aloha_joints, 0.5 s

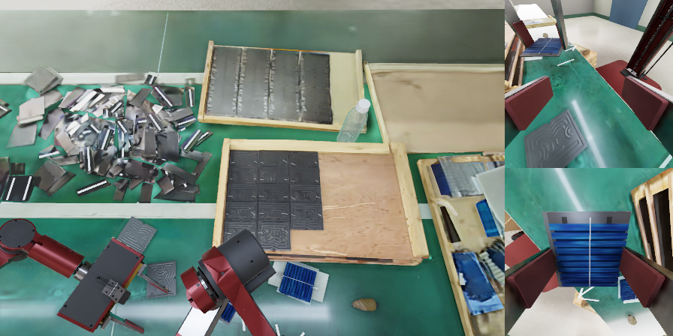R joints 152 -124 -103 -35 -3 101 -25, 433 80 89, 0 0 -100, 88 -48 0, 66. L joints -121 -65 141 -60 75 -83 -70, 416 226 89, -42 -78 -47, -88 48 0, 79. Camera 404 8 804, 42 1 -91, 1 -100 -1
[-2.116, -1.131, 2.466, -1.054, 1.308, -1.446, -1.227, 0.86, 2.645, -2.169, -1.806, -0.602, -0.060, 1.770, -0.439, 0.72]

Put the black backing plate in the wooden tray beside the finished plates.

[-2.117, -1.126, 2.463, -1.057, 1.301, -1.452, -1.232, 0.85, 2.638, -2.169, -1.786, -0.626, -0.079, 1.784, -0.454, 0.64]
